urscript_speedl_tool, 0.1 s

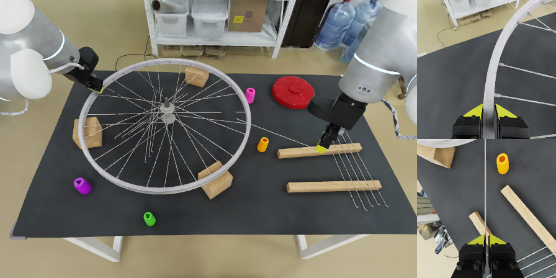R 344 568 362, -12 97 -23, 52 26 81, 4. L -380 639 642, 13 94 32, 93 0 -38, 14. Camera 722, 3 83 56, 100 -4 0

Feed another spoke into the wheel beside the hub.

speedl(in_tool([0.119, 0.038, -0.009, 0.17, -0.15, -0.64]), a=5) # right
rq_move(255) # right
speedl(in_tool([0.000, 0.000, 0.000, 0.00, 0.00, 0.00]), a=5) # left
rq_move(255) # left
